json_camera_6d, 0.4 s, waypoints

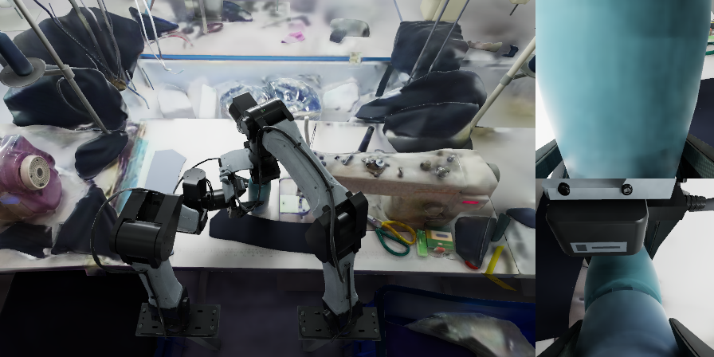R -19 -12 828, -6 42 90, -27 -88 39, 49. L -33 41 929, 94 -16 29, 27 86 -42, 62. Camera 915, 0 -53 -85
{"right": {"position": [-0.019, -0.012, 0.828], "rotation": [-0.960, 0.221, -0.170, -0.272, -0.880, 0.390], "gripper": 0.049}, "left": {"position": [-0.033, 0.041, 0.929], "rotation": [0.188, -0.480, -0.857, 0.275, 0.863, -0.423], "gripper": 0.062}}

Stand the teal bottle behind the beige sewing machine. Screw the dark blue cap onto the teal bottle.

{"right": {"position": [-0.020, -0.008, 0.840], "rotation": [-0.846, -0.499, 0.186, 0.529, -0.749, 0.398], "gripper": 0.008}, "left": {"position": [-0.034, 0.042, 0.930], "rotation": [0.192, -0.500, -0.844, 0.290, 0.851, -0.438], "gripper": 0.022}}
